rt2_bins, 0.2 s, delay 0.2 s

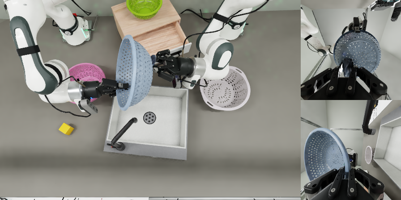R 538 -100 350, -6 100 4, 5 4 -100, 13. L 481 4 438, 9 -92 38, 99 10 2, 34. Camera 843 23 1026, -34 -3 -94, 1 100 -4

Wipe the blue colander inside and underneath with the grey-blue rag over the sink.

0 128 128 128 128 128 128 255 141 123 114 128 128 128 255
